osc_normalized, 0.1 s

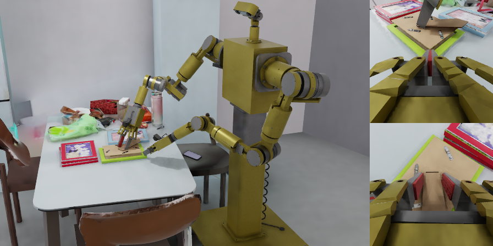R 582 -211 50, 45 27 -85, 53 -85 1, 37. L 487 -128 33, 52 -62 -58, -76 -65 1, 0. Camera 942 1677 861, -32 -88 -34, -94 34 0

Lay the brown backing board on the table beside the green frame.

[-0.003, 0.003, 0.029, 0.000, 0.000, 0.000, 0.51, 0.000, 0.000, 0.000, 0.000, 0.000, 0.000, 1.00]
